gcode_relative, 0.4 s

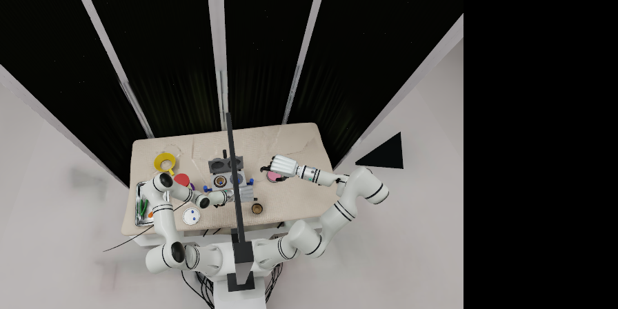R 323 -175 320, -9 52 -85, 39 80 45, 73, tips -21 76 135, -33 136 151, -43 76 115, -55 77 96, -72 81 90. L 308 -64 86, 1 0 -100, 0 -100 0, 82, tips 14 72 138, 29 139 154, 28 82 89, 43 83 79, 60 85 70. Camera -151 24 1340, 51 -3 -86, -9 -100 -2

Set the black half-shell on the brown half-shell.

T1 G91 G1 X0.0 Y0.0 Z0.0 A0.0 B0.0 C0.0 S78.8
T2 G91 G1 X-25.3 Y-41.6 Z-15.9 A-0.1 B0.0 C-0.2 S82.1
